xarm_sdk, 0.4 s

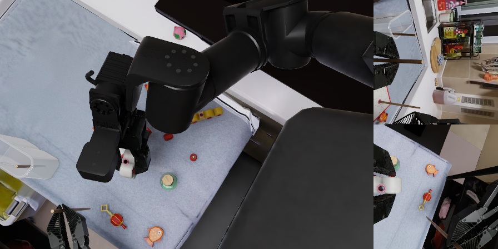R 313 39 242, -18 38 -91, 92 38 -2, 28. L 369 177 259, 81 -56 -18, -57 -82 -1, 5. Camera 176 27 926, 12 -19 -97, -84 -55 0
right.set_servo_cartesian([313.1, 39.3, 242.4, -178.5, -24.6, 111.7])
right.set_gripper_position(255)
left.set_servo_cartesian([369.2, 177.4, 258.9, -177.9, -79.8, -37.1])
left.set_gripper_position(48)

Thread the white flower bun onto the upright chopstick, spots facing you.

right.set_servo_cartesian([374.6, 5.2, 314.5, -180.2, -24.8, 100.5])
right.set_gripper_position(4)
left.set_servo_cartesian([369.2, 177.6, 259.2, -178.4, -79.7, -36.7])
left.set_gripper_position(0)
